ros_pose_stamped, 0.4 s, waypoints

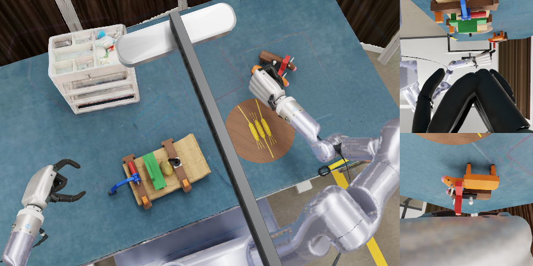R 475 -350 130, 50 -54 -68, 71 71 -4, 35, tips -14 96 115, -32 121 143, -31 74 86, -43 74 67, -58 71 57. L 338 254 194, -5 -94 -34, 100 -7 3, 63, tips 25 86 130, 45 135 145, 34 77 77, 47 83 63, 62 81 51. Camera -24 59 1262, 33 -12 -94, -35 -94 0
right_pose: {position: {x: 0.4753, y: -0.3496, z: 0.1304}, orientation: {x: 0.343, y: 0.849, z: -0.172, w: 0.362}}
right_gripper: {position: 0.0346}
right_thumb: {thumb_x: -0.0141, thumb_y: 0.0959, thumb_z: 0.1155}
right_index: {index_x: -0.0319, index_y: 0.1206, index_z: 0.1426}
right_middle: {middle_x: -0.0312, middle_y: 0.0741, middle_z: 0.0862}
right_ring: {ring_x: -0.0426, ring_y: 0.0742, ring_z: 0.0671}
right_little: {little_x: -0.0584, little_y: 0.0712, little_z: 0.0571}
left_pose: {position: {x: 0.3382, y: 0.2538, z: 0.1943}, orientation: {x: 0.603, y: 0.552, z: -0.411, w: 0.402}}
left_gripper: {position: 0.0629}
left_thumb: {thumb_x: 0.0252, thumb_y: 0.0858, thumb_z: 0.1296}
left_index: {index_x: 0.0445, index_y: 0.1346, index_z: 0.1452}
left_middle: {middle_x: 0.0337, middle_y: 0.0769, middle_z: 0.0770}
left_ring: {ring_x: 0.0467, ring_y: 0.0835, ring_z: 0.0626}
left_little: {little_x: 0.0616, little_y: 0.0807, little_z: 0.0513}

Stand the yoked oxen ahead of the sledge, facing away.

right_pose: {position: {x: 0.4727, y: -0.3756, z: 0.1301}, orientation: {x: 0.360, y: 0.831, z: -0.171, w: 0.388}}
right_gripper: {position: 0.0408}
right_thumb: {thumb_x: -0.0141, thumb_y: 0.0959, thumb_z: 0.1153}
right_index: {index_x: -0.0319, index_y: 0.1202, index_z: 0.1425}
right_middle: {middle_x: -0.0312, middle_y: 0.0741, middle_z: 0.0860}
left_pose: {position: {x: 0.3382, y: 0.2540, z: 0.1940}, orientation: {x: 0.604, y: 0.552, z: -0.411, w: 0.402}}
left_gripper: {position: 0.0673}
left_thumb: {thumb_x: 0.0251, thumb_y: 0.0861, thumb_z: 0.1293}
left_index: {index_x: 0.0445, index_y: 0.1345, index_z: 0.1452}
